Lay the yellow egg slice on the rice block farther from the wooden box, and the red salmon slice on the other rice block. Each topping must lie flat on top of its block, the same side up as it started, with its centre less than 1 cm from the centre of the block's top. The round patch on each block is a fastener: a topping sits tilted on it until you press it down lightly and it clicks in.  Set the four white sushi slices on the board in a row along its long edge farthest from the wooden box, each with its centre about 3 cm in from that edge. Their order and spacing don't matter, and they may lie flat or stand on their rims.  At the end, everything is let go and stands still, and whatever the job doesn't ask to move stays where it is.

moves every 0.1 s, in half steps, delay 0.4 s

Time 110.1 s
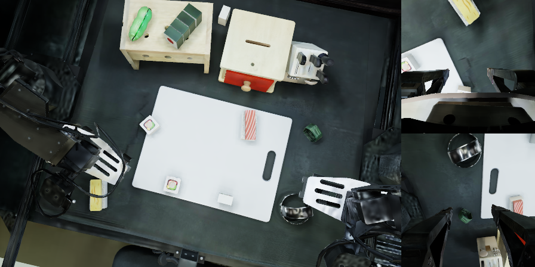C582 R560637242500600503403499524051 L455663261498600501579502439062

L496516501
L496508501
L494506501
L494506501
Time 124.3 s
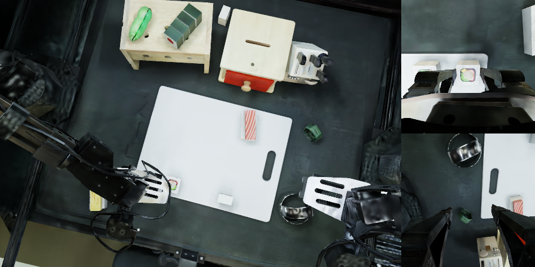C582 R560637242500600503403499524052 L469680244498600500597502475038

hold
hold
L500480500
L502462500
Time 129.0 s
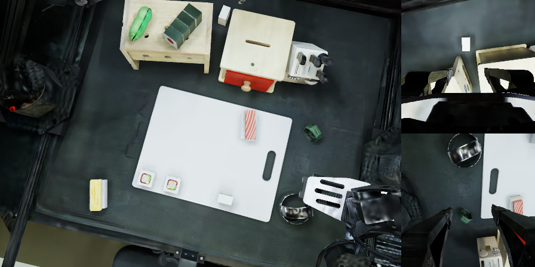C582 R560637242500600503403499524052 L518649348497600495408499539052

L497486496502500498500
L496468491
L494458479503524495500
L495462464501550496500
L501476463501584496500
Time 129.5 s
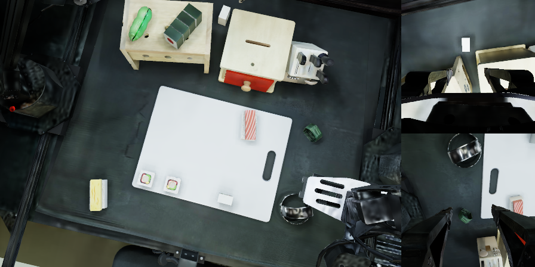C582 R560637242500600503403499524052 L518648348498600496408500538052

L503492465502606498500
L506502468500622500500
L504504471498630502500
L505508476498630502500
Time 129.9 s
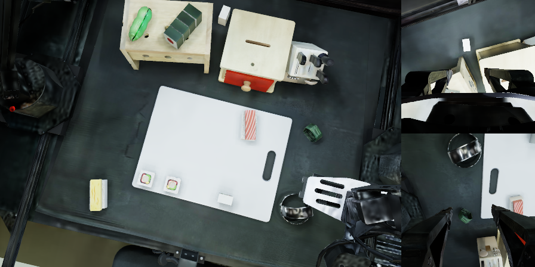C582 R560637242500600503403499524052 L517640349502600498416503554052

L507508482498628500500
L510510488496626501500
L509512496496626501500
L510514500496626499500
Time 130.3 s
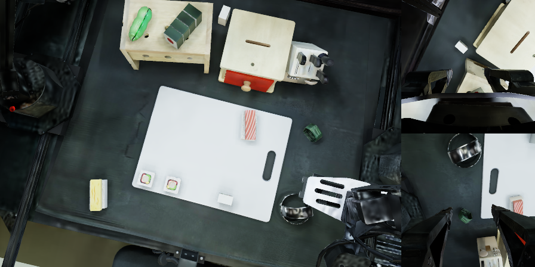C582 R560637242500600503403499524052 L516639349502600498475503597052

L509524506492626500500
L508532509490622500500
L510538508488618502500
L509546506486604503500
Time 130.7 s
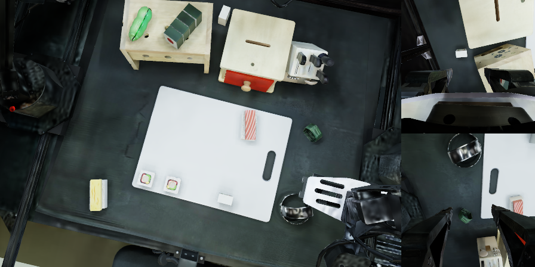C582 R560637242500600503403499524052 L518638350502600497553502585052

L509552502485596505500
L507564496485570505500
L505574493485550507500
L507578486487528507500
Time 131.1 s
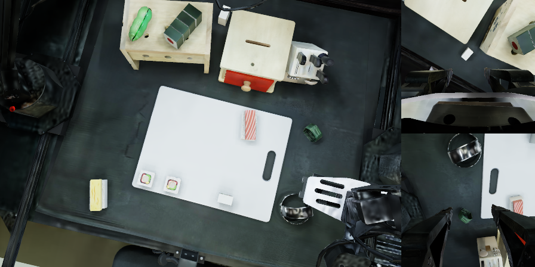C582 R560637242500600503403499524052 L519640355501600493597501525052

L506580480489518506500
L503562477491510506500
L502544477493506506500
L502530477493506506500
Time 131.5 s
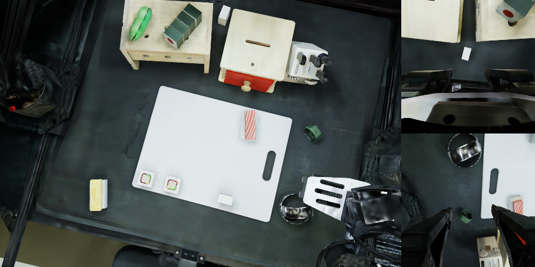C582 R560637242500600503403499524052 L519646358497599488599502485052

L502524477493506506500
L502524477493504506500
L502524477493504506500
L502520481495504505500
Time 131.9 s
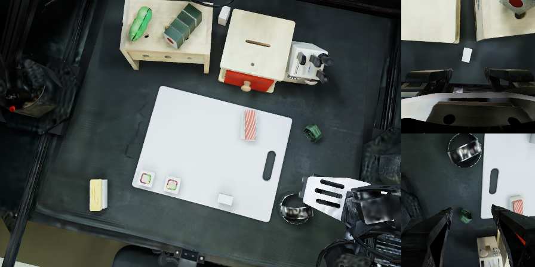C582 R560637242500600503403499524052 L520652358496599487598502482052

L501516485497504505500
L502508487
L504502491
L503500493
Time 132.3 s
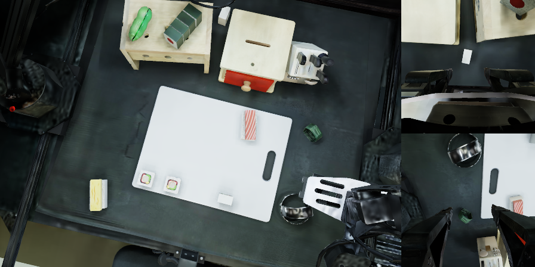C582 R560637242500600503403499524052 L520654357495599485598502481052

hold
hold
hold
L502512500
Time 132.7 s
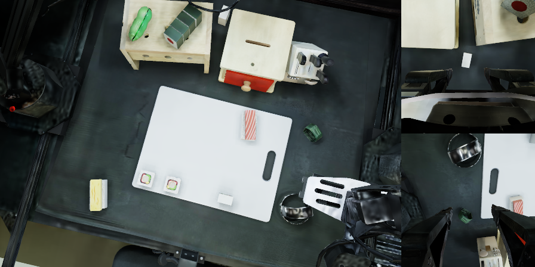C582 R560637242500600503403499524052 L520656356493598484598504480052

L502528498
L501548496499500496500
L499556496
L500552498
L498546498501500496500
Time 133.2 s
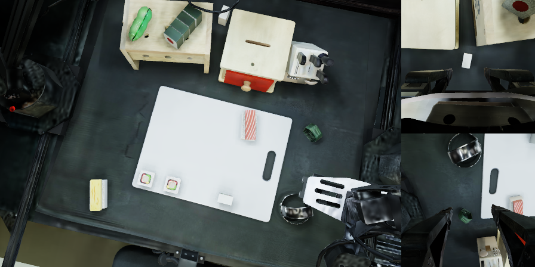C582 R560637242500600503403499524052 L520657355493598484598504480052

L498546498
L498544500
L498536500
L498530500
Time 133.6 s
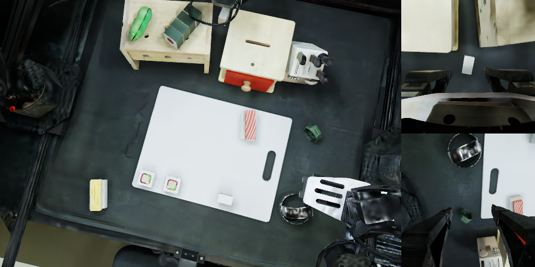C582 R560637242500600503403499524052 L520668355493598483598503479052

L498526500
L496522501
L496516499
L494510499
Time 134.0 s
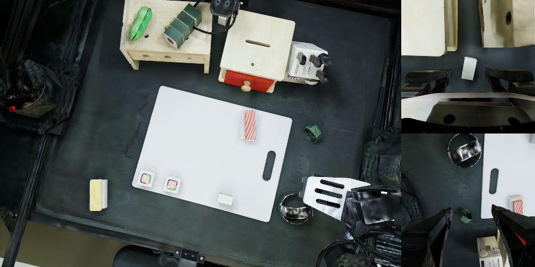C582 R560637242500600503403499524052 L520675355496599484598501479052

L494508499
L496506499
L496506501
L496506499
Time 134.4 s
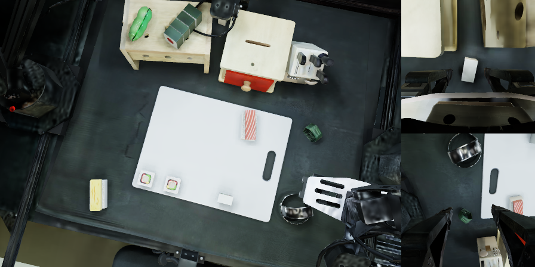C582 R560637242500600503403499524052 L521678355496599484598501479052

L496506499
hold
hold
hold
hold
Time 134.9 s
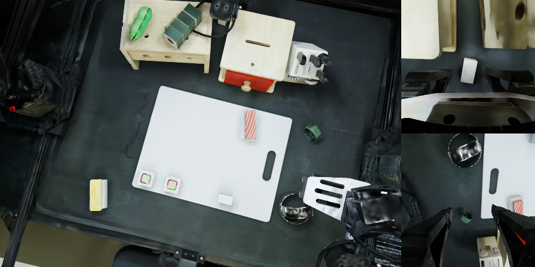C582 R560637242500600503403499524052 L520678355495599484598501479052

L500504498
L498506498
L498504500500500500460
L500502500500500500460
L500500500500500500469
L500498500500500500487
L500500500500500500488
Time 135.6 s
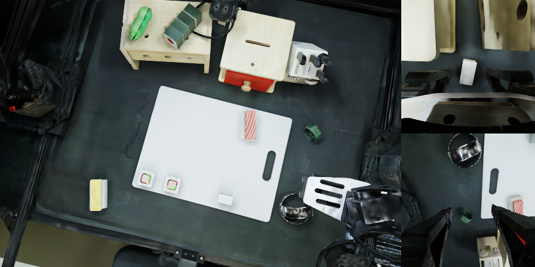C582 R560637242500600503403499524052 L520679354495599484598502479045

L500498500500500500488
L500500500500500500488
hold
hold
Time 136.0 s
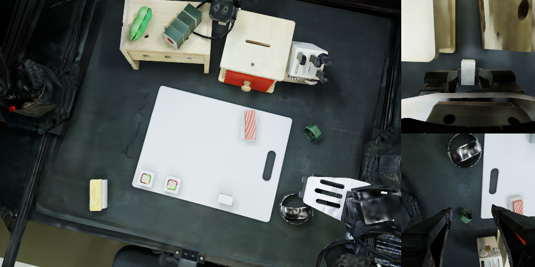C582 R560637242500600503403499524052 L520679354495599484598502479020

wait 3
L500482500
L500464500
L502414502
L507366505
L509330504503500493490
L507314503503498493490
L495334476505490495490
L486360450506482499490
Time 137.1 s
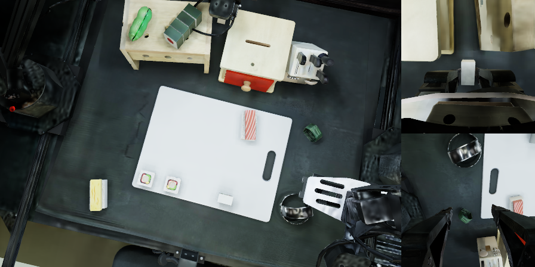C582 R560637242500600503403499524052 L519674354492598482598504479020

L478396411510474500490
L471422379510472500490
L464450354512464498490
L458472343512458500490
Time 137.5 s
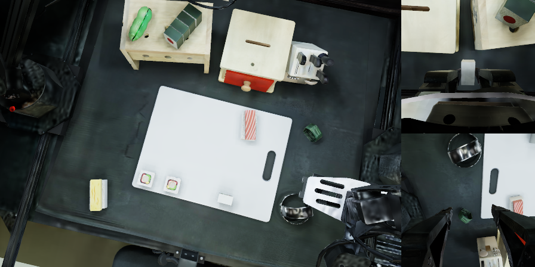C582 R560637242500600503403499524052 L519649353493598483598504483020

L459484339512452498490
L461488338512450498490
L465490338511446496490
L469492337511446494490
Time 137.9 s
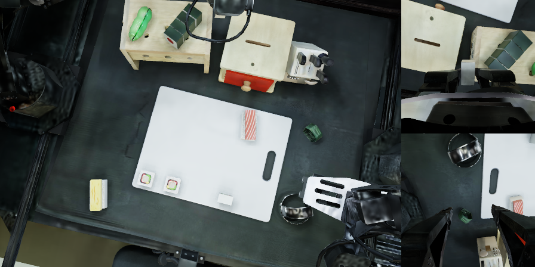C582 R560637242500600503403499524052 L513638332494599487600507504020

L475494338509444492490
L479494337506444491490
L481494336504446489490
L486494338502446487490
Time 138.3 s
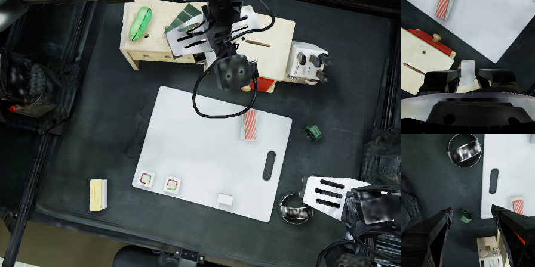C582 R560637242500600503403499524052 L507637303497600493592506538020

L490508339498448488490
L500524341496450489490
L507566362496454489490
L508600380494456489490
